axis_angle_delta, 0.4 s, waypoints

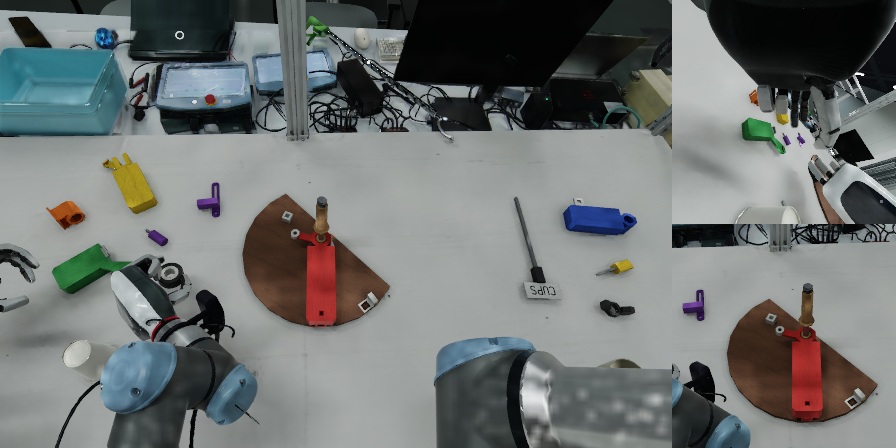R 503 266 104, 57 -15 -81, 34 94 6, 51, tips -29 103 195, -29 169 195, -52 159 185, -19 106 114, -62 116 85. L 456 478 200, 18 -98 -7, -95 -19 23, 61, tips -66 -92 182, -64 -171 185, -84 -159 173, -37 -102 119, -79 -117 77. Camera 186 -29 844, 50 -7 -86, -6 -100 5

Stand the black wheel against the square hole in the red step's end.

right position: -4.2 -1.1 5.5; rotation: 0.36 0.52 -0.78 27.5; gripper: 0.1; middle: 0.0 0.0 0.0; ring: 0.0 0.0 0.0
left position: 0.0 0.0 0.0; gripper: 6.0; thumb: 0.0 0.1 0.0; index: 0.0 0.0 0.0; ring: 0.0 0.0 0.0
